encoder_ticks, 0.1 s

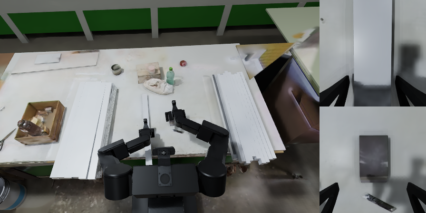R joints -52 24 71 -91 -53 -54 68, 514 -102 105, 42 5 -91, 12 -99 0, 97. L joints 36 -23 -72 97 47 70 -62, 422 110 13, 38 2 -93, 6 -100 0, 65. Camera -156 16 1273, 55 -1 -84, -4 -100 -2
1460,2317,2858,1008,1450,1429,2827,97,2462,1785,1224,3150,2579,2843,1342,65

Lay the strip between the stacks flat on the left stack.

1460,2317,2858,1008,1450,1429,2827,98,2465,1786,1221,3147,2579,2843,1339,58
